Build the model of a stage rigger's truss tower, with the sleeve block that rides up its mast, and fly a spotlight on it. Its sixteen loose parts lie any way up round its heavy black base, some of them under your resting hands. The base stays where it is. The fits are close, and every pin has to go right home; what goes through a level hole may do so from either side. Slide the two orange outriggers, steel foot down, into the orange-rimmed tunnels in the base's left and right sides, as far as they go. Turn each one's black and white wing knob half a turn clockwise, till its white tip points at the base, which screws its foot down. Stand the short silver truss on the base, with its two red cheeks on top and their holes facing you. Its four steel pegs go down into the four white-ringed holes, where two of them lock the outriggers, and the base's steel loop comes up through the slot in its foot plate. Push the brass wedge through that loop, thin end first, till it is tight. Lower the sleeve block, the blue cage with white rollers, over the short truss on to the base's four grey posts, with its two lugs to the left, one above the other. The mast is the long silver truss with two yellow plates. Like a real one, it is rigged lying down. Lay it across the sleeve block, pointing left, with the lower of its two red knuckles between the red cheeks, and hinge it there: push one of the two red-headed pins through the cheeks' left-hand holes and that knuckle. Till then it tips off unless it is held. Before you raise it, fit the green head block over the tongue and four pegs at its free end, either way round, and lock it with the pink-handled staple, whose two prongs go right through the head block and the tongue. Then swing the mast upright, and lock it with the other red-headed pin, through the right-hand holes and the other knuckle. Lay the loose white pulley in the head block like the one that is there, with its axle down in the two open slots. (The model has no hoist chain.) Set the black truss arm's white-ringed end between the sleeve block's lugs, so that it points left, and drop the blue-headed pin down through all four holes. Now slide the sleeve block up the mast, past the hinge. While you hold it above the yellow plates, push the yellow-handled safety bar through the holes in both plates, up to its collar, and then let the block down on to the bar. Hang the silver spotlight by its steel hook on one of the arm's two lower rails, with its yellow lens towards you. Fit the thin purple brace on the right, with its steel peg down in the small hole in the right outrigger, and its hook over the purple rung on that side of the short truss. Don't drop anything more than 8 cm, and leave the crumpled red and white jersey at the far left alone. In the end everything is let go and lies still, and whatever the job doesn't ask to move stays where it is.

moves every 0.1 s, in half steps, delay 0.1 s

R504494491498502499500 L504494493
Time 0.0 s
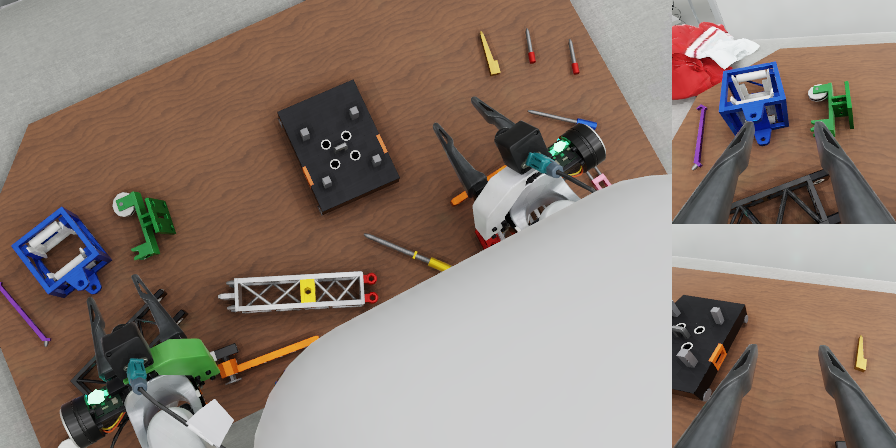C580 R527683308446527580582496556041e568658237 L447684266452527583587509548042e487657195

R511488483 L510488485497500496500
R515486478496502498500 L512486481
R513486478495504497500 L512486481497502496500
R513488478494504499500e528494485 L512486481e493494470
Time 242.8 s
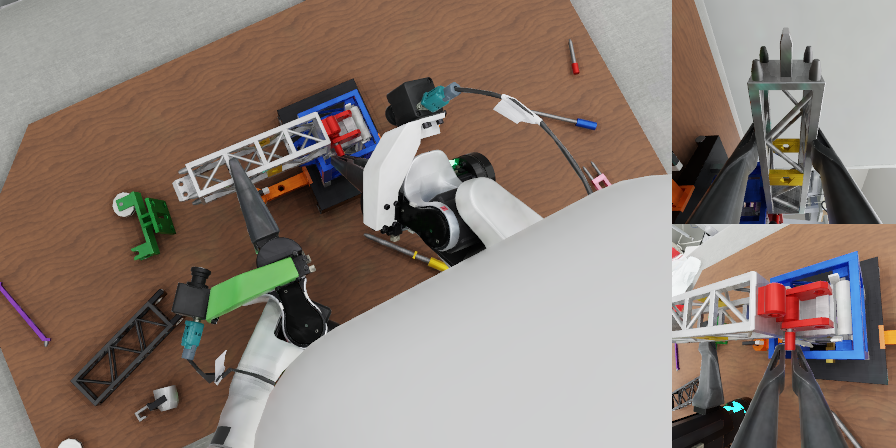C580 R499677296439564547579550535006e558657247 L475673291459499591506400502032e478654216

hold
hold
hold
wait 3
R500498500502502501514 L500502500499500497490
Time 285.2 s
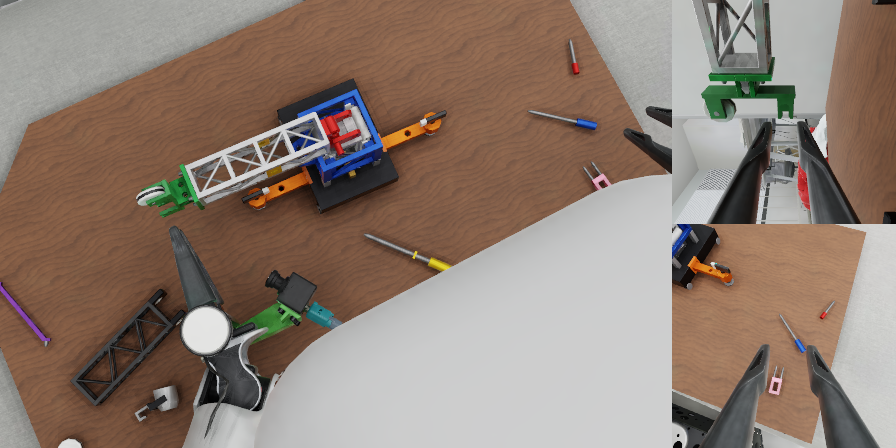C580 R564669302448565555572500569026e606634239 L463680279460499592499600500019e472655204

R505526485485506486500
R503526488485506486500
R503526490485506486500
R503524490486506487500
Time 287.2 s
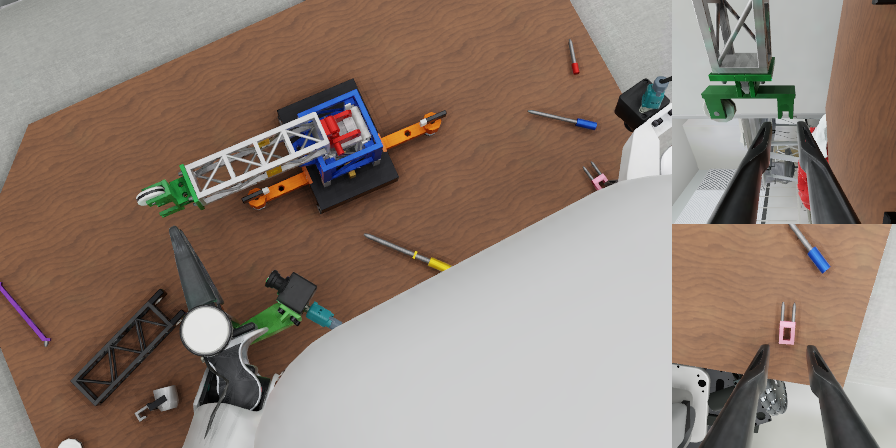C580 R566689295479593529582501557026e602639247 L463680279460499592499600500019e472655204

R500506500496502498500
R500506500
R500506500496502498500
R498506499496502498500
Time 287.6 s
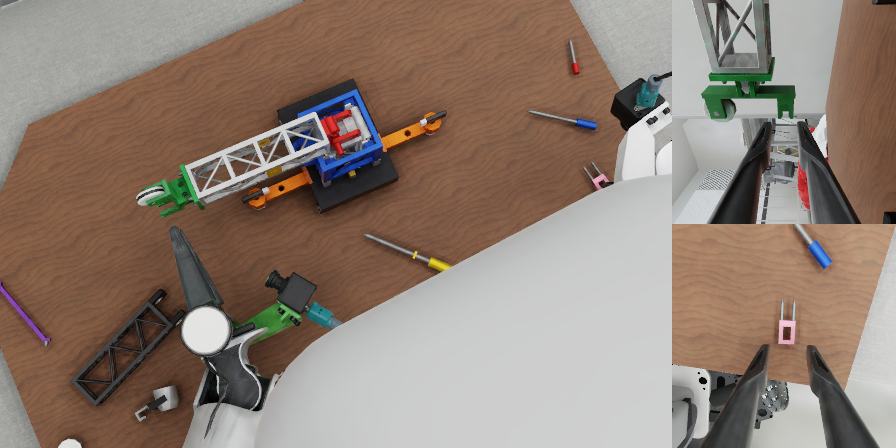C580 R566690295481594527583501556026e601639248 L463680279460499592499600500019e472655204

R498506499497502496500
R500506500497500496500
R500506500496500498500
R501506498496502498500
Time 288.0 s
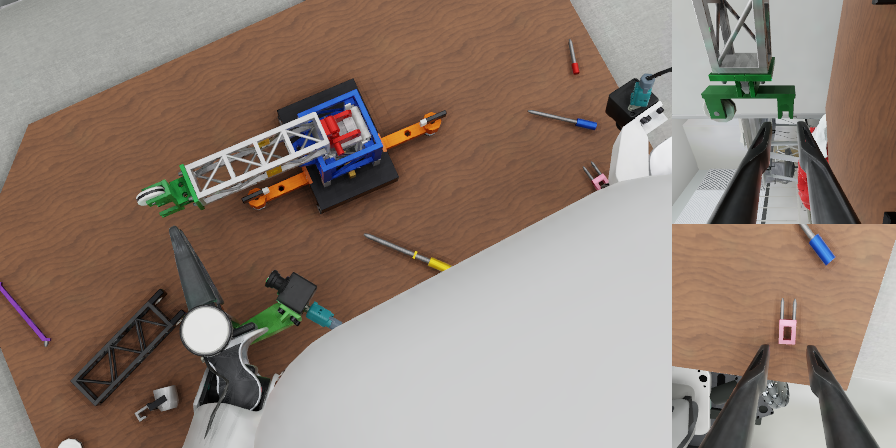C580 R566691295483595525583500556026e600640249 L463680279460499592499600500019e472655204

R499506497496502498500
R498506499496502498500
R500506500496500498500
R500506500
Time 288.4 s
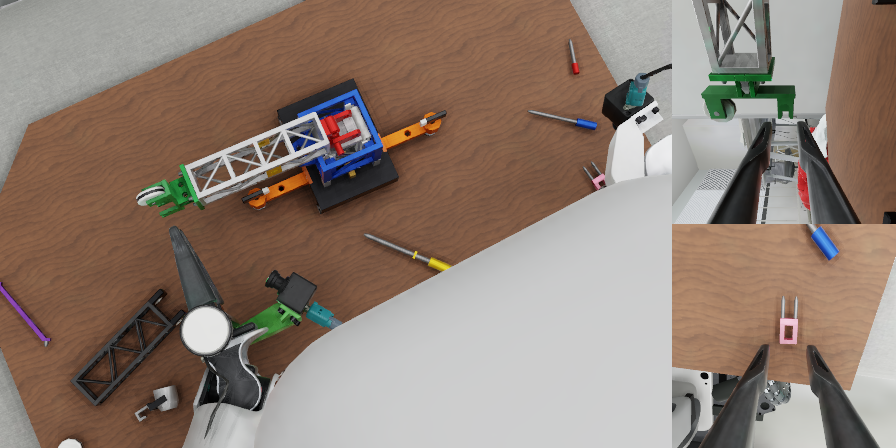C580 R566692294485596522584501555026e600641249 L463680279460499592499600500019e472655204

hold
hold
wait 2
R497512501498502499500
R496522503495504497500
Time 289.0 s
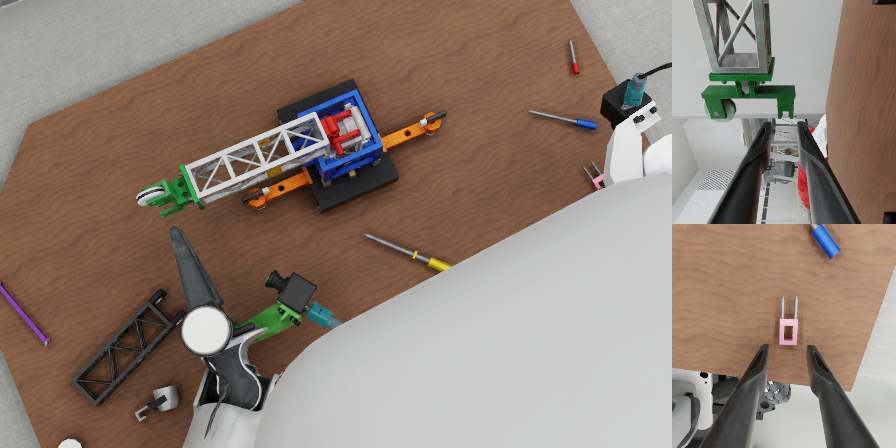C580 R566693294485597521584501555026e599641249 L463680279460499592499600500019e472655204

R496520505
R496520505
R496520505
R496516505
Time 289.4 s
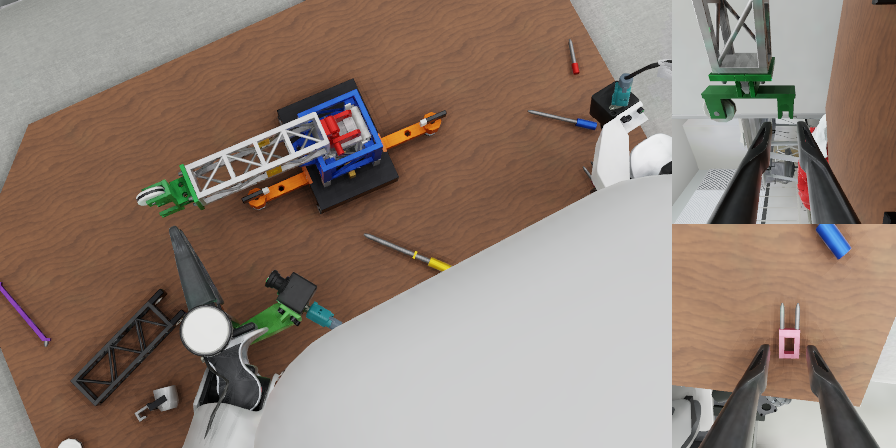C580 R566698295487597520584501554026e596643251 L463680279460499592499600500019e472655204

R498512504
R498510504
R499504502
hold
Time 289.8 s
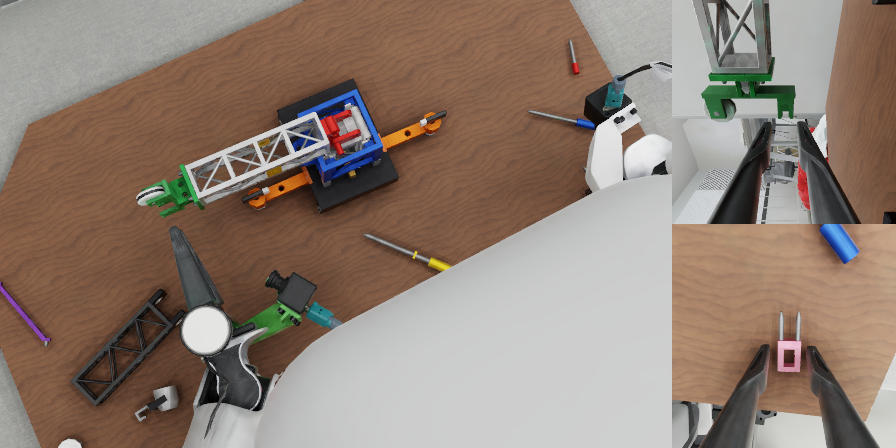C580 R565700295486597519584501553026e595645251 L463680279460499592499600500019e472655204

R500500500501502498474
R500500500501502498474
R498500499500500500486
R500500500500500500487
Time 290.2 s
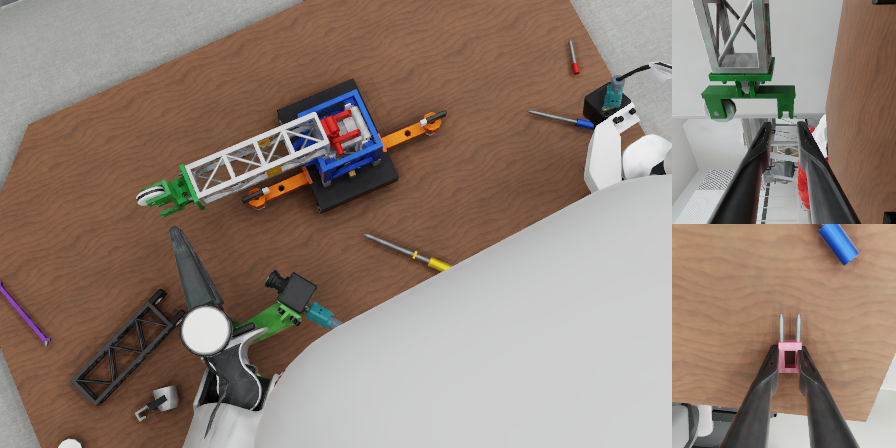C580 R565700296487597520585500553013e595645251 L463680279460499592499600500019e472655204

R500500500500500500487
R500500500500500500487
R500492500
R500484500
R502476501
R502474501
R502472501
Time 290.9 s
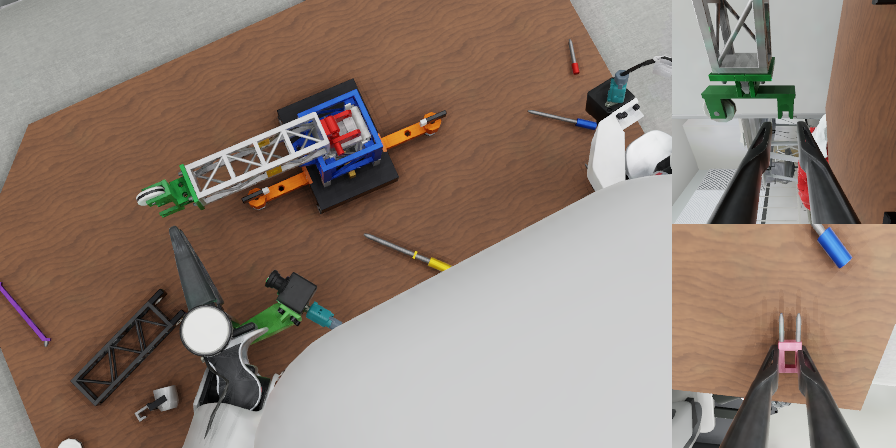C580 R565697296487597520585501553013e596643251 L463680279460499592499600500019e472655204

R503472499
R503478499
R502490501
hold
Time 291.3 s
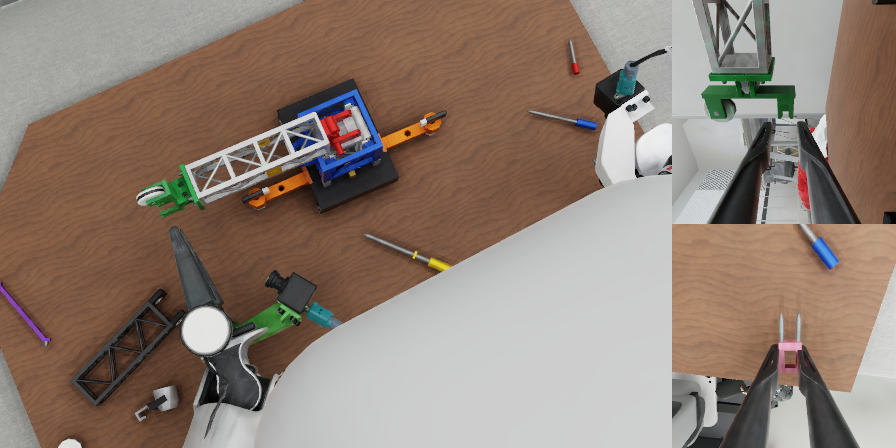C580 R565692296487597520585501553013e598642251 L463680279460499592499600500019e472655204

hold
hold
R491494496501500503490 L504500495499506502500
R482488491499498506490 L510500489496510505500
R477486489498498508490 L513500486496510505500
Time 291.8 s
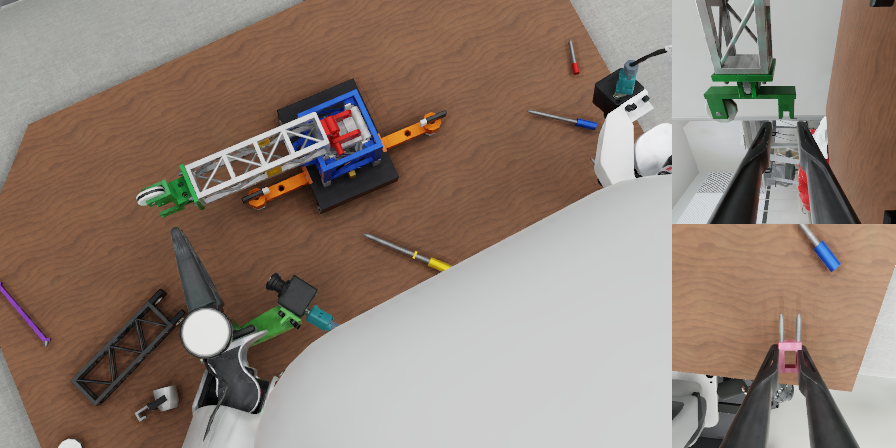C580 R564691295485597520584502554013e598641251 L464680278463500593498600500019e471655204

R484492492 L509500491498506504500
R485494490500498504490 L509500491498508504500
R479492488499496506490 L515500487496510505500
R476492486499498506490 L516500486496512505500
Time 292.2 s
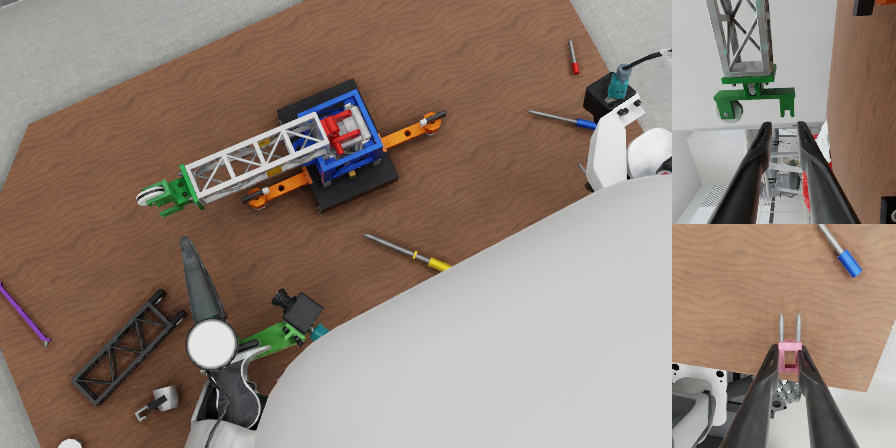C580 R560689293481596520583505555013e598642250 L466680276469500595495600498019e470654201

R473492487499498506490 L514500485497512505500
R475492488499498506490 L514500485497512505500
R477490489499498506490 L516500486496510505500
R475492488500498504490 L515500487496510505500
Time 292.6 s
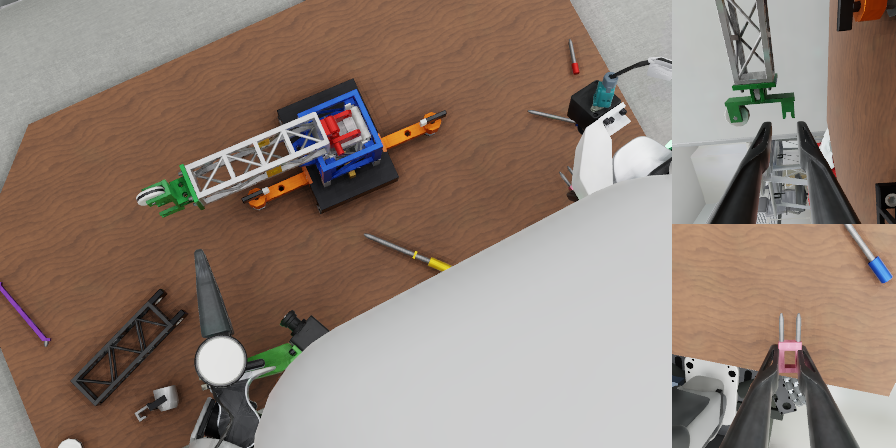C580 R555687291476595519582510556013e597643250 L470680273476502597491599496019e468653197

R472492489500498504490 L515500487496510505500
R472492489501496507490 L515500487496512505500
R475492488501496507490 L515500487497512505500
R475494488499498506490 L515500487497510505500
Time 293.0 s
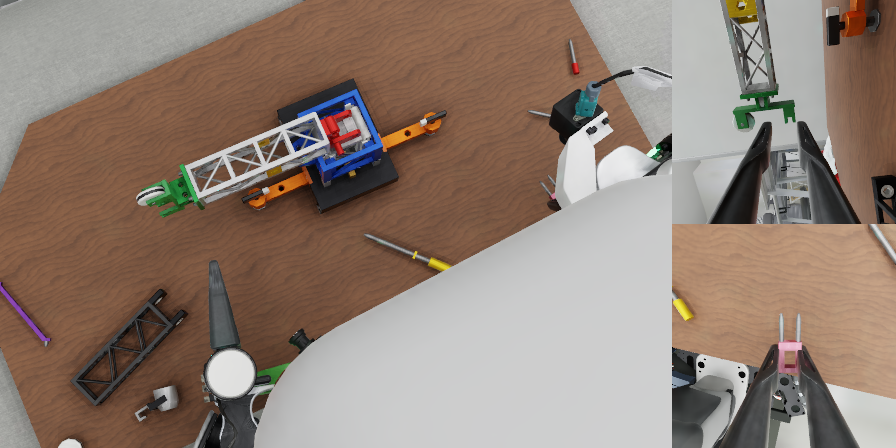C580 R550685288472594518581513558013e596644250 L473679270484504599487599494019e466652195

R473494487499498506490 L515500487496510505500
R479494492 L512500490496508503500
R479496492500498504490 L512500490498508504500
R477496489 L514500489497510505500
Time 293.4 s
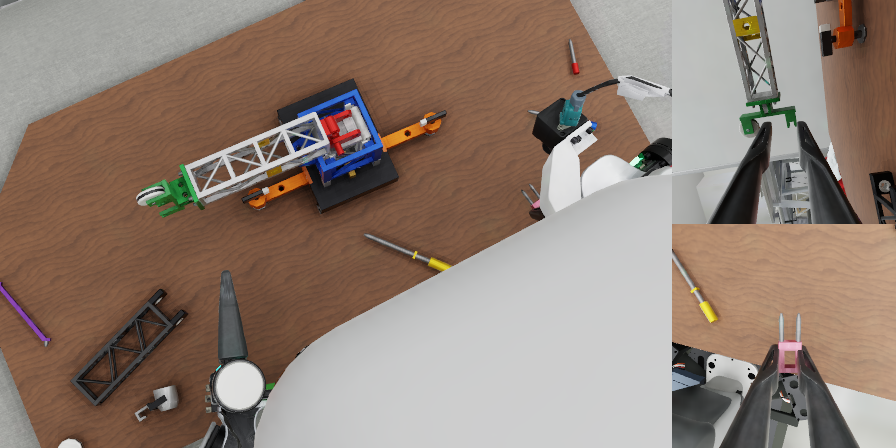C580 R545684286468593517579516559013e594646249 L475679268490505599484598493019e465651193

R473494487500498504490 L517500488496510505500
R472494489501498507490 L517500488496510505500
R472494489501498507490 L517500488496512505500
R473494487501498507490e492504507 L514498489496512505500
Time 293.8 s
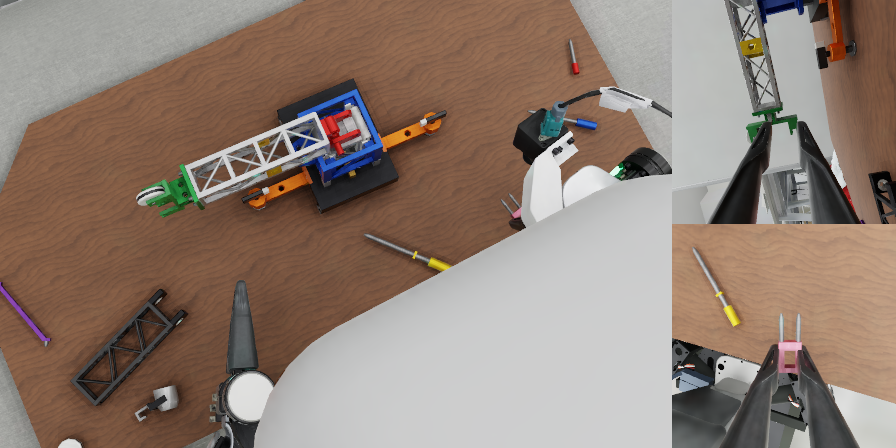C580 R540683283465592517578519560013e592647249 L479679266497508600480598492019e464650191

R480496490e496500507 L511498492498508504500
R479496492501498503490 L511500492498508504500
R476496490500498504490 L516500490497510505500
R472496489499498506490 L516500490496510505500
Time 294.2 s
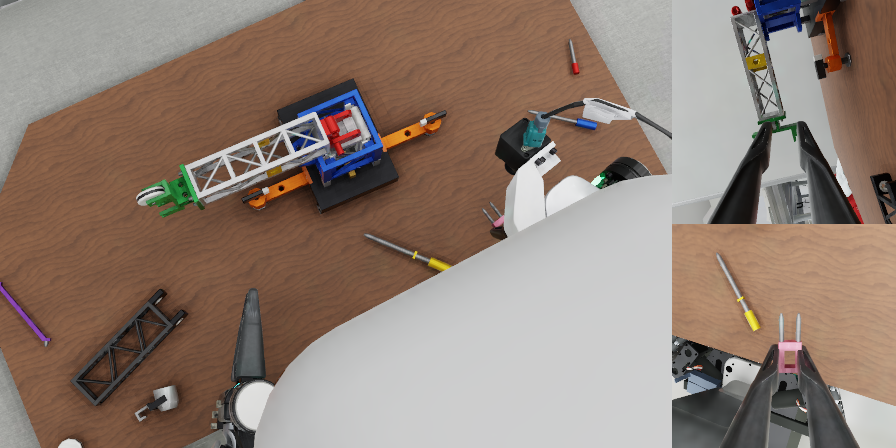C580 R535682281462591516577521560013e591648250 L481679264504510599476597491019e463649190

R472496489500498504490 L516500490496510505500
R473496487500498504490 L516500490496510505500
R473496487501498507490 L516500490496510505500
R478496491 L512500493498508504500
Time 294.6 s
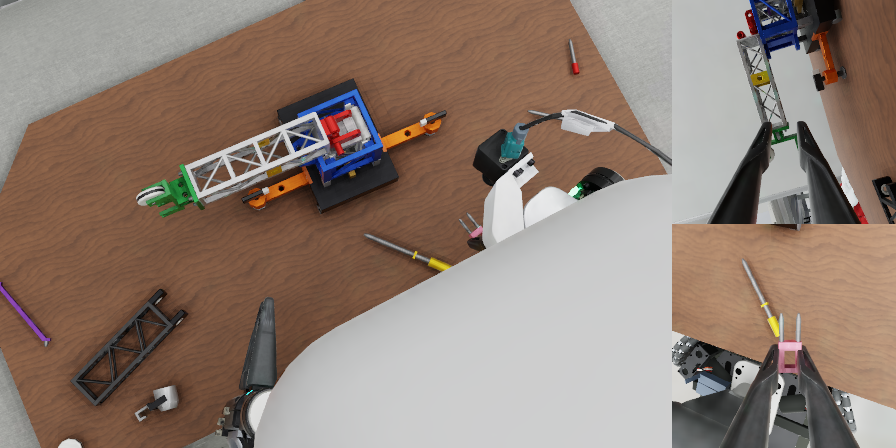C580 R530682278458590515575524561013e588650250 L485679262511513599472595490019e462648189

R478498491500498504490 L512500495498508504500
R474498489500498504490 L514500494498510504500
R474498489500498504490 L515500492497512505500
R472498489499498506490 L514500494496512505500
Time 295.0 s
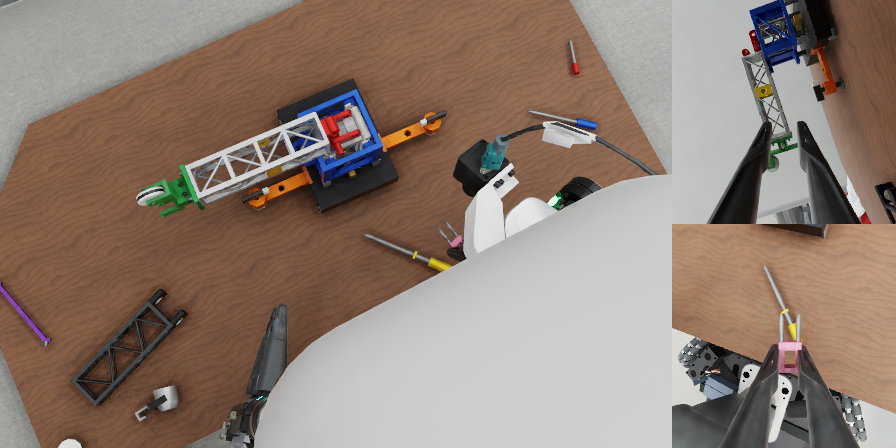C580 R525681276455588515573527562013e585652249 L488679260517515597469594491019e461648189

R472498489499498506490e478514487 L514500494496510505500
R472498489501498507490e476514486 L516498495497510505500
R480500490 L513498497498508504500
R480500490500498504490 L510500498498508504500
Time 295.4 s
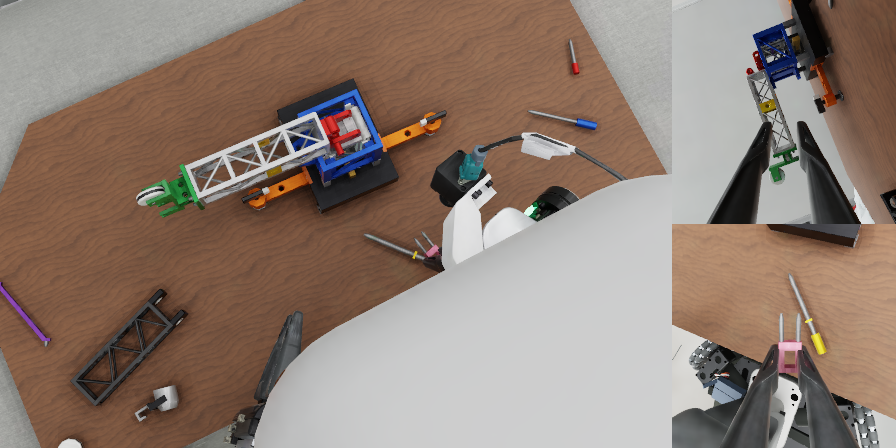C580 R520681274451586514571530563013e581654248 L491679259523519595465593490019e460647189

R476500490 L513500497497510505500
R471500490500498504490 L515500496497510505500
R471500490499498506490 L515500496497510505500
R473500491501498507490 L513500497496510505500
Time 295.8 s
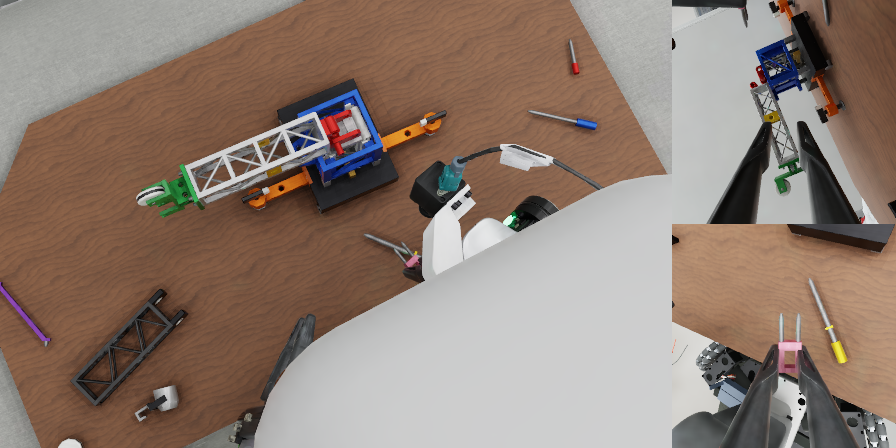C580 R515681272449585513570532564013e578655247 L494679258529522593461592491019e459647189

R476500490501498507490e479508483 L513500497496510503500
R478500491e479508483 L512500499498508504500
R489500495 L507500499
R489500495499498502490 L506500501499504502500
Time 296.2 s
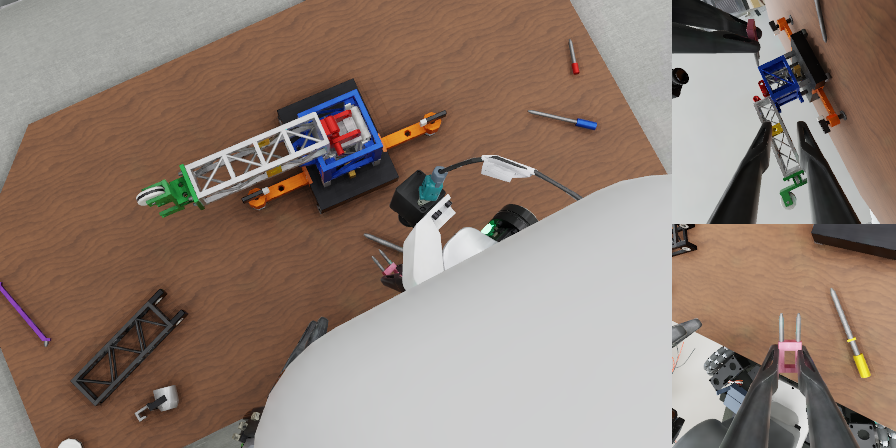C580 R510681270446583512568535565013e574657245 L496679257534524591458590491019e459647189

R485502495500498504490 L506500501499506502500
R482502496 L508500502499506502500
R485500495500500504490 L508500502499506502500
R487500496 L508500502499506502500
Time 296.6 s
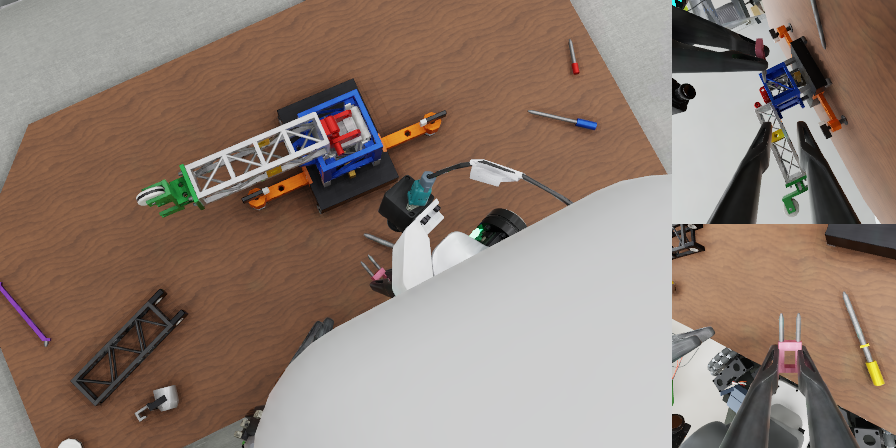C580 R508681269444582512566536565013e572657244 L497680257536526589456590492019e459647190

R488502497501498503490 L506498501499506502500
R488502497 L506498501
R488500497501498503490 L504500500499504502500e506504496
R490500497 L504500500
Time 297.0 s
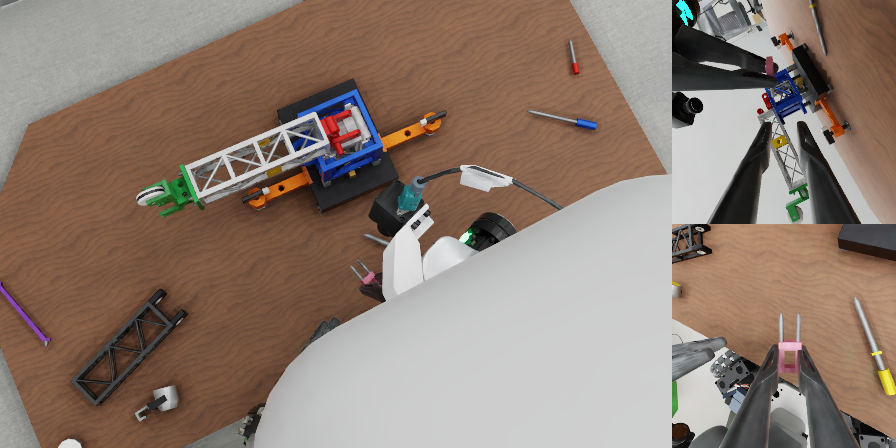C580 R505682268442581511565537566013e571657244 L498680257539527588455589493019e459647190

R492500498501500503490e490502488 L504500502499502502500
R492500498e491502487 L504500502
R495502497499500502490 L504498502
R495500497 L505500503500504500500
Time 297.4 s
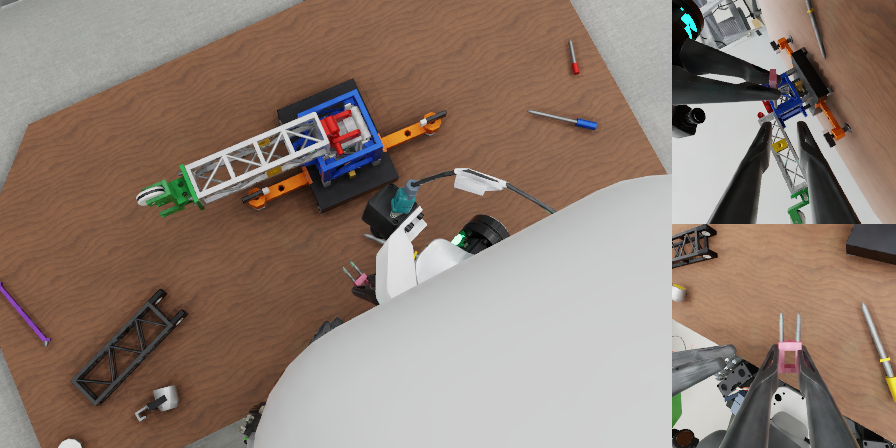C580 R504682268441580512565538566013e569658243 L499680257540528587454588493019e459647190

R495500497 L506500501
R493500496499500502490
R492500498 L504500502499502502500
R492500498501498503490 L504500502
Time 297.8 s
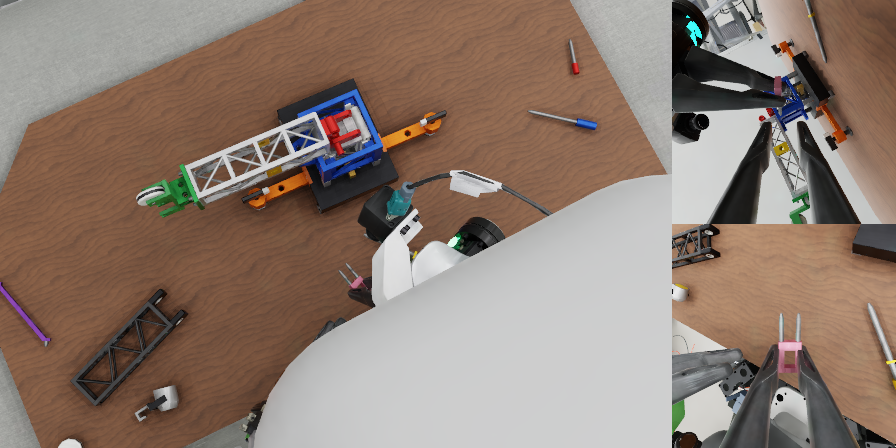C580 R503682267441580511564539566013e568658242 L500680257542529586453588493019e459647190

R494500499 L504498502500504500500
R494500499 L504498500
R492500498501500503490 L504498502
R492500498 L504500500499502502500
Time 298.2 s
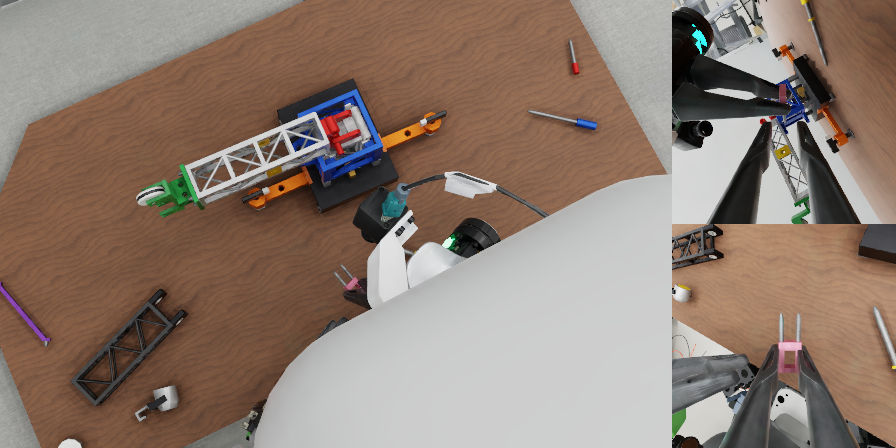C580 R502682267440579511563539567013e568658242 L500680257543529585453588494019e459647191

R496500498
hold
hold
hold
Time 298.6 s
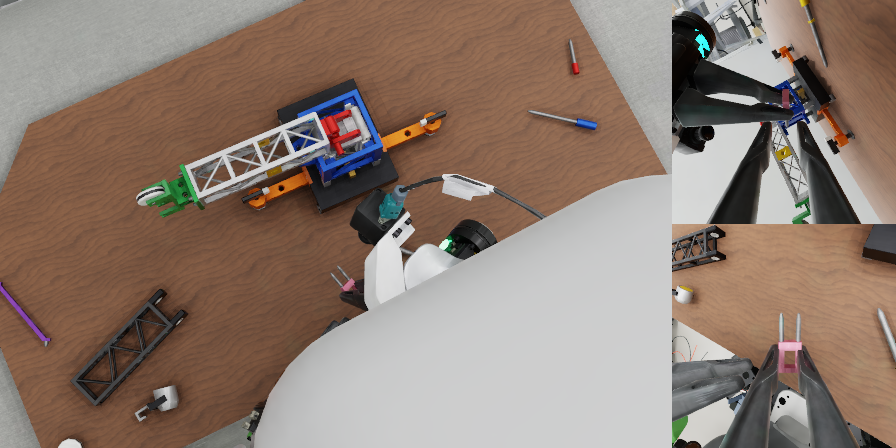C580 R501682267439579511563540567013e567658242 L501680257543530585452587494019e459647191

L504502506499500497500
L505504512500500496500
L505506512501500494500
L504504511501500494500
L502504510
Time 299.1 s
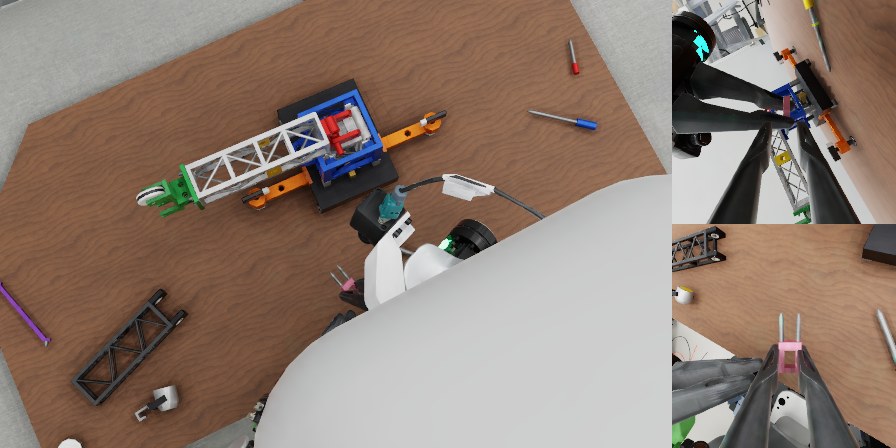C580 R501682267439579511563539567013e567658242 L502681259544528585455589494019e460648192

L501502507500500496500
L503502508
L503502508
L503502508
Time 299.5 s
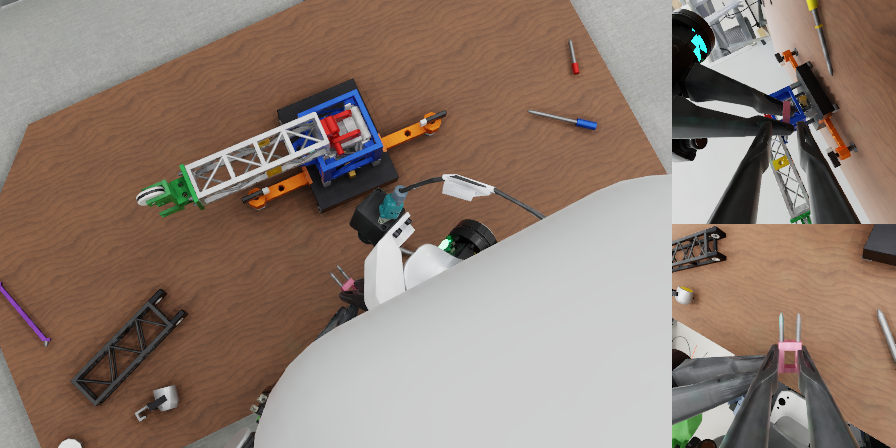C580 R501682267439579511563539567013e567658242 L503681261545527585457590494019e461649194

L502504505
L502504505
L502502505
L502502505
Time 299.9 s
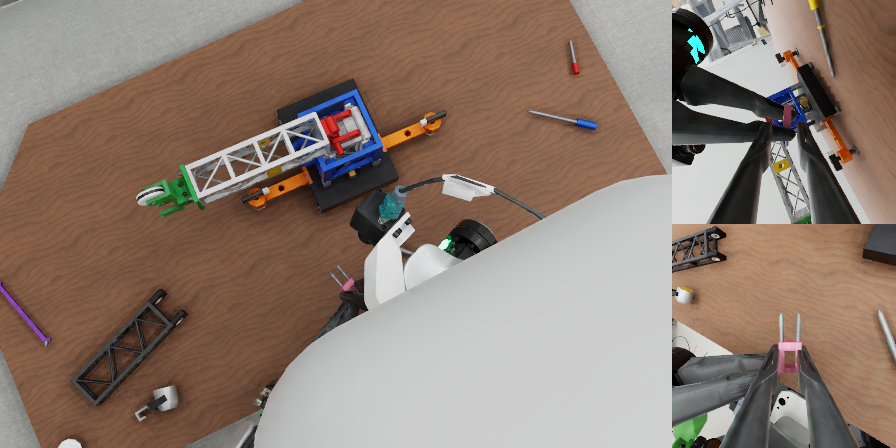C580 R501682267439579511563539567013e567658242 L503682262545527585457590494019e462650195

L502504505
L502504505
L502504505
L502504505
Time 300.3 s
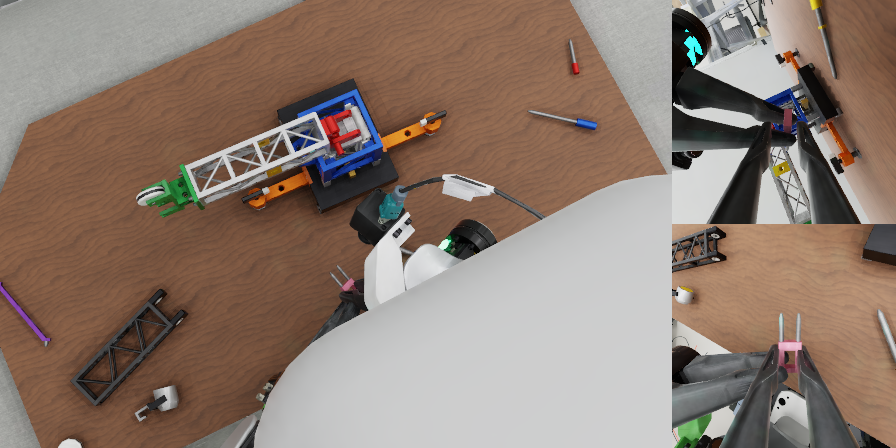C580 R501682267439579511563539567013e567658242 L504682263545527585457590494019e463650196

L502502505
L502502505
L501504503
hold
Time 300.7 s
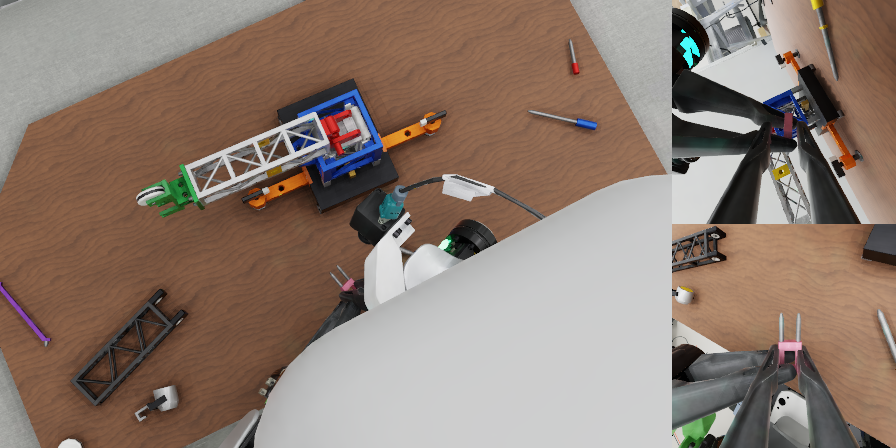C580 R501682267439579511563539567013e567658242 L504682264545527585457590494019e463651196

hold
L500500500500500500481
L500500500500500500481
L500500500500500500494
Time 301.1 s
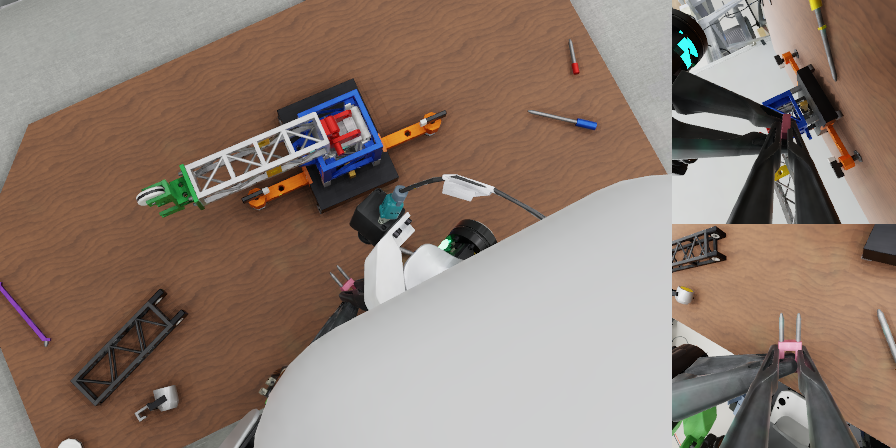C580 R501682267439579511563539567013e567658242 L504682264545527585457590494005e463651197

hold
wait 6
R500500500499500502514
R500500500499500502506
hold
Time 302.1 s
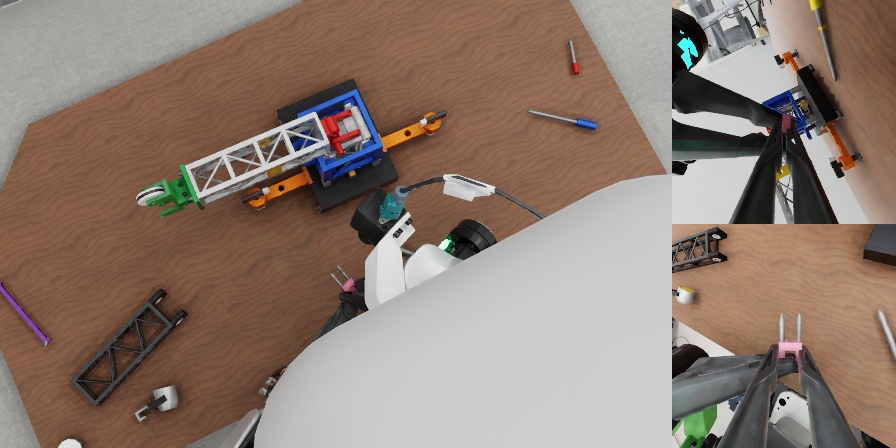C580 R501682267439578511563540567018e567658242 L504682264545527585457590494004e463651197

hold
hold
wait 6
R507490499
R514482498
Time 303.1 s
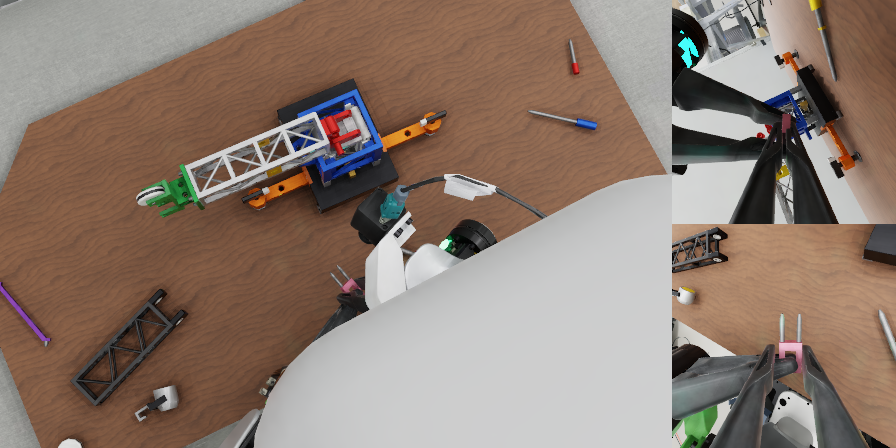C580 R501682267438578511563540567019e568658242 L504682264545527585457590494004e463651197

R517478497
R520478496
R519478498
R519478498
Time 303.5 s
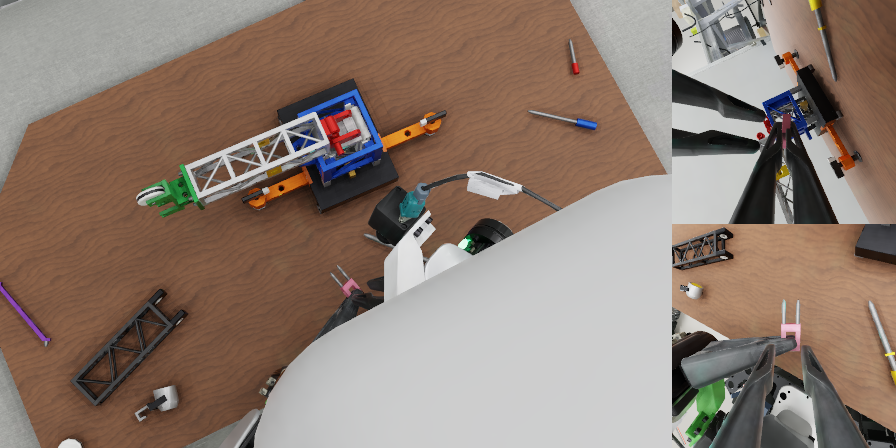C580 R505677266438578510562540567019e571657242 L504682264545527585457590494004e463651197

R517478497
R514484498
R507492499
hold
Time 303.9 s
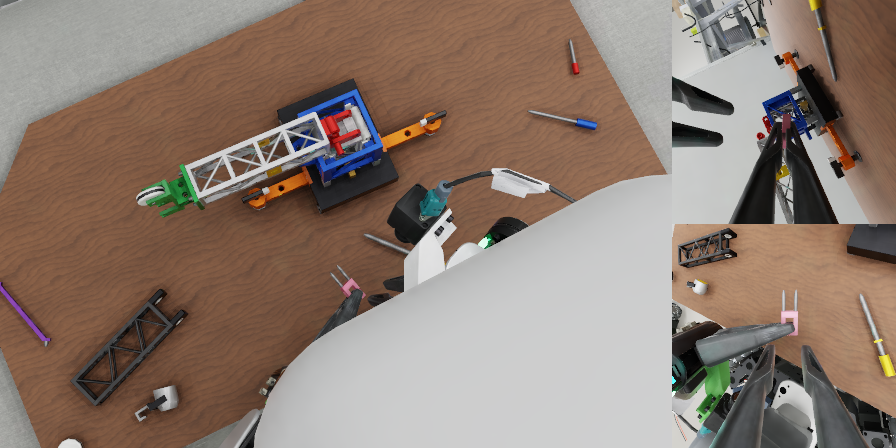C580 R508673266438578511563540567019e573657242 L504682264545527585457590494004e463651197

hold
hold
L496490505501494489496
L490478506499488479496
L491478505499488479496
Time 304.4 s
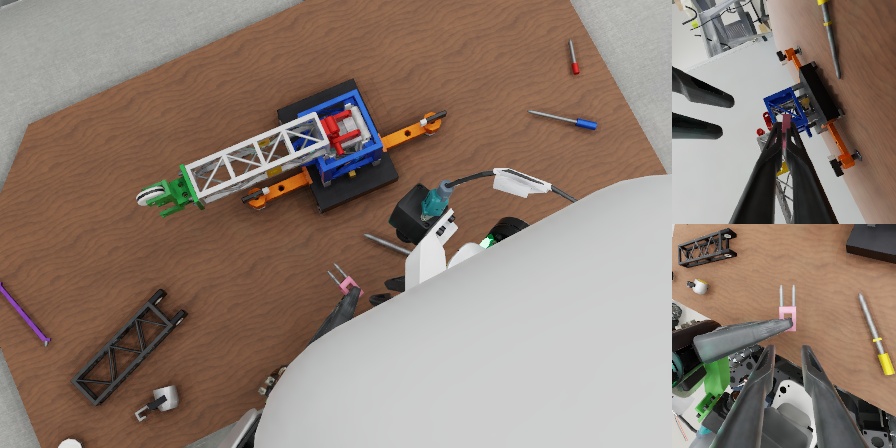C580 R508673266438578511563540567019e573657242 L503681265544525586462592493004e463651196

L488480505499488479496
L488478507501486476496
L488480507501488480496
L488480507499488479496
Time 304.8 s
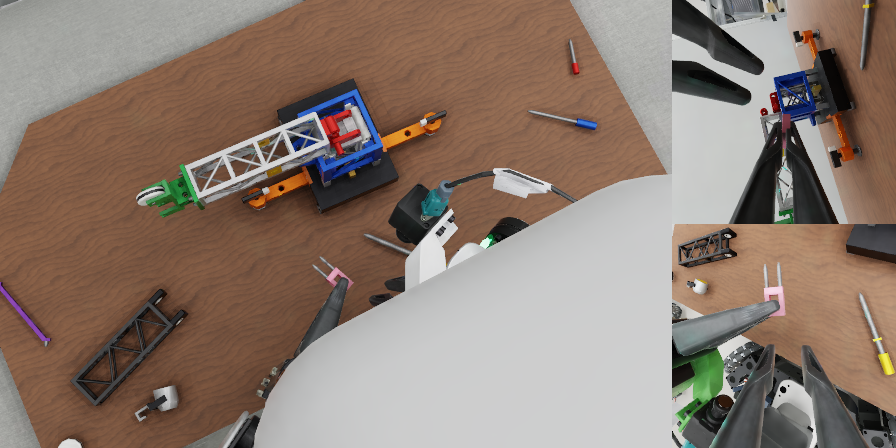C580 R508673266439578511563540567019e573657242 L501676266539518590479597490004e464651195

L485478508499486475496
L486480506499488479496
L486482506501488480496
L485480508500488478496
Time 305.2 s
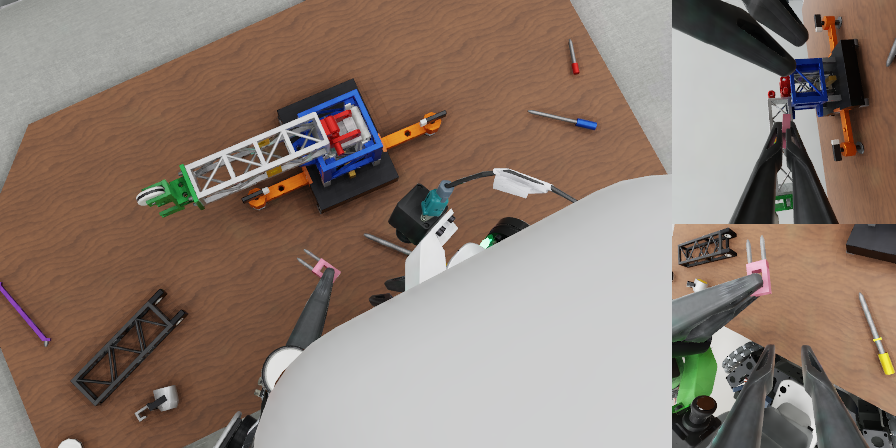C580 R508673266439578511563540567019e573657242 L498672268533512594496599488004e464651193

L487482509500488478496
R499498502505498504500 L487482509500488478496
R497496505511496510500 L484482510501486476496
R499496506513496511500 L484482510501488480496
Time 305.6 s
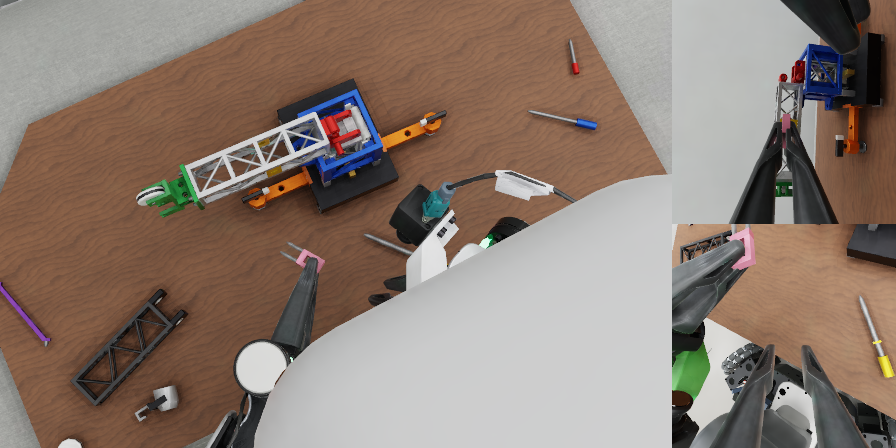C580 R508673266437576512561540568019e574657242 L495668270526508596514598489004e465651193

R499496506513496511500 L484484510499488479496
R496496507513496511500 L481484511499486475496
R496498507512498508500 L485486508500488478496
R496500507511498510500 L485486508500488478496
